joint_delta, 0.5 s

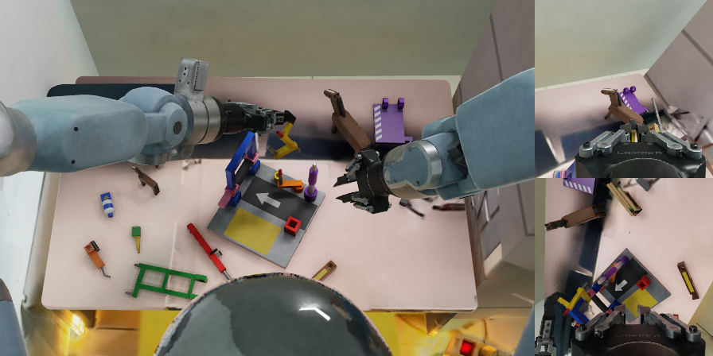R joints 75 71 -148 116 -113 -10 -1, 442 -158 224, 30 35 -89, -93 -10 -35, 17. L joints -44 -76 115 -78 -141 0 15, 598 -92 211, 32 -71 -63, -59 -67 45, 9. Camera 5 8 1215, 43 -5 -90, -11 -99 0

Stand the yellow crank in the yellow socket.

R480499481407305436586501 L515429488523628527378491
